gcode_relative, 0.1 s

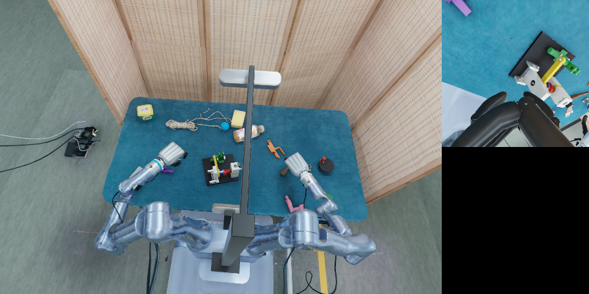R 406 -312 109, 13 10 -99, 74 65 17, 31, tips -32 98 113, -52 121 134, -52 87 95, -55 85 65, -70 83 53. L 353 244 178, -5 -48 -88, 75 -60 29, 22, tips 20 101 113, 44 115 137, 38 76 82, 48 74 63, 62 70 51. Camera -155 32 1297, 47 2 -88, 8 -100 2

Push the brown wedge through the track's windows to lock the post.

T1 G91 G1 X5.3 Y0.6 Z-11.5 A-3.4 B-0.5 C1.8 S28.6
T2 G91 G1 X0.5 Y9.8 Z2.1 A-0.6 B-0.9 C2.3 S27.7
